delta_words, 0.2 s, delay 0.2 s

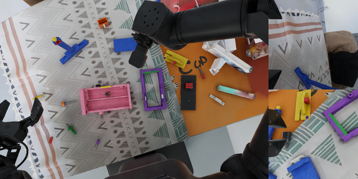R 110 752 209, 33 94 11, -86 25 45, 27. L -421 685 -32, -7 60 80, 100 2 8, 108. Camera 808, 1 100 -1, 100 -1 0

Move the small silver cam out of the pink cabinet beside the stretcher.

R left 10 up 24 tipaway 0 open 1
